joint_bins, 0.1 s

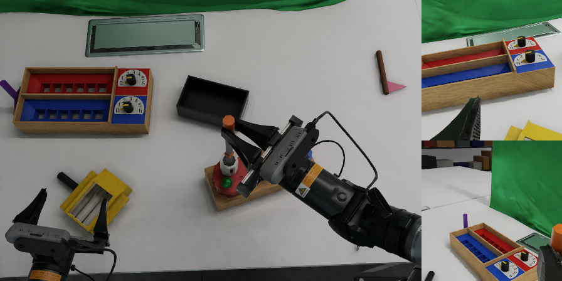R joints 46 71 -31 0 -37 -1, 251 -8 281, 65 76 -1, 76 -65 0, 17. L joints -5 2 0 -3 15 12, 180 272 165, 96 -13 -23, -17 -97 -16, 100. Camera -13 15 858, 39 2 -92, -4 -100 -4

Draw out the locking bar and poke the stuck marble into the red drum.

128 128 128 128 128 128 7 128 128 128 128 128 128 245
